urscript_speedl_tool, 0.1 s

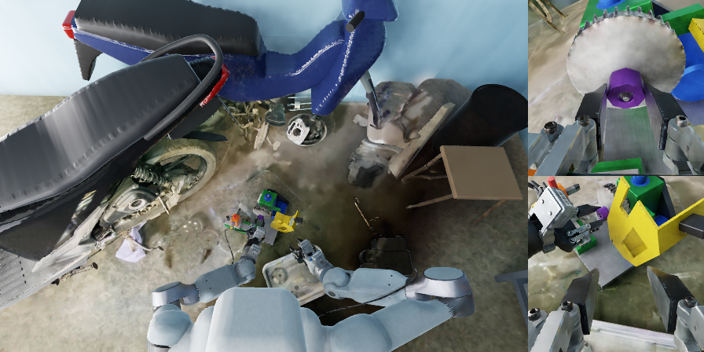R 139 1301 312, -43 64 64, 83 -1 56, 42. L -7 1440 464, 22 35 91, 89 32 -34, 30. Camera 1557, 1 90 44, 100 -1 0

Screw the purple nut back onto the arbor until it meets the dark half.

speedl(in_tool([0.000, 0.000, 0.000, 0.00, 0.00, 0.00]), a=5) # right
rq_move(148) # right
speedl(in_tool([-0.001, -0.003, -0.002, 0.32, 0.01, 0.77]), a=5) # left
rq_move(211) # left
